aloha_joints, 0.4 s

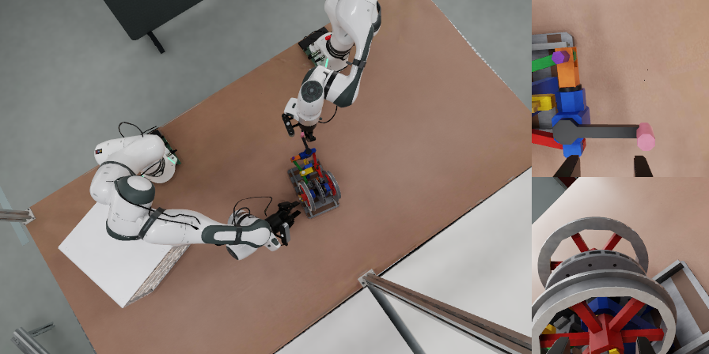R joints -25 42 55 -117 65 150 -88, 529 -98 162, -2 90 -43, 72 -29 -63, 45. L joints -75 -4 17 -132 9 130 41, 291 105 234, 9 1 -100, -96 25 -8, 37. Camera 547 -258 1466, -16 9 -98, 56 83 -1
[-1.315, -0.076, 0.293, -2.302, 0.148, 2.266, 0.723, 0.42, -0.430, 0.739, 0.966, -2.033, 1.127, 2.617, -1.529, 0.50]

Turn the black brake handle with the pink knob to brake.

[-1.322, -0.141, 0.289, -2.372, 0.100, 2.265, 0.700, 0.42, -0.392, 0.653, 0.962, -2.001, 1.260, 2.601, -0.675, 0.05]
